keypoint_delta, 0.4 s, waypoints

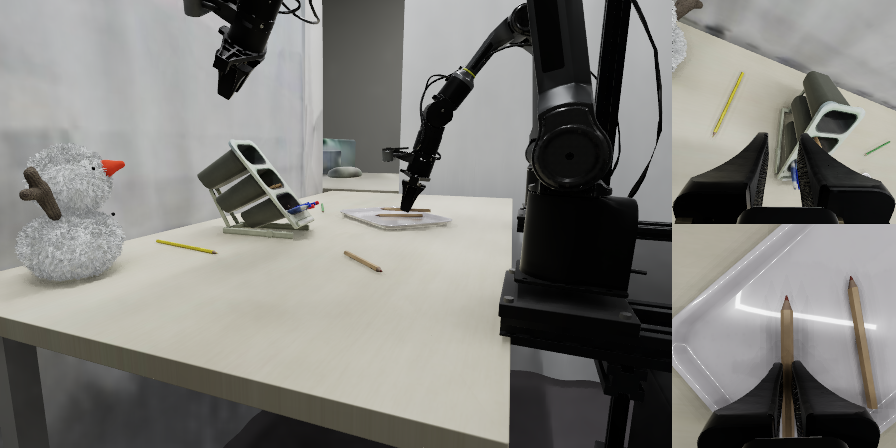R 169 137 1007, -29 95 8, 25 0 97, 7. L -173 -99 714, -45 73 51, 23 -46 86, 24. Camera 181, 0 18 98, 100 0 0

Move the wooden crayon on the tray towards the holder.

R361497465511502502507503488 L500500500500501500500500500
